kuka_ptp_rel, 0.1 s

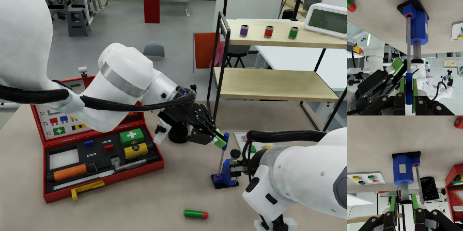R joints 32 -40 8 -173 -74 161 -80, 318 -169 119, 70 12 -70, -16 99 0, 31. L joints -26 7 -16 -123 -74 126 -58, 354 -116 166, -31 -80 -52, 94 -35 -1, 12. Camera -83 26 582, 79 -4 -61, -2 -100 3

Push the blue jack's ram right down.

R: PTP_REL {A1 1.11, A2 -0.97, A3 -0.99, A4 0.23, A5 1.81, A6 -1.00, A7 -2.42}
R: GRIP(0.0)
L: PTP_REL {A1 -0.01, A2 0.20, A3 -0.03, A4 -0.08, A5 -0.14, A6 0.09, A7 0.27}
L: GRIP(0.0)
